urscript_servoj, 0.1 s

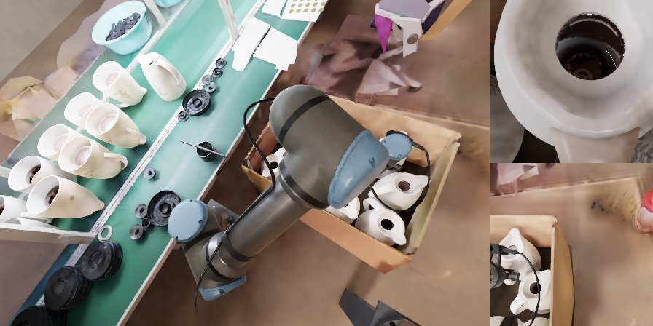R joints -74 -54 -111 -77 84 16, 377 -363 434, 49 2 -87, -2 -100 -3, 88. L joints -117 -145 -100 -11 95 -16, 556 -110 -165, 29 -6 -96, -19 -98 0, 27. Camera 79 -7 764, 22 41 -89, 50 -83 -25
servoj([-1.2901, -0.9510, -1.9291, -1.3481, 1.4702, 0.2729]) # right
rq_move(0) # right
servoj([-2.0480, -2.5286, -1.7388, -0.1892, 1.6616, -0.2805]) # left
rq_move(175) # left

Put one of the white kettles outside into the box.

rq_move(242) # left
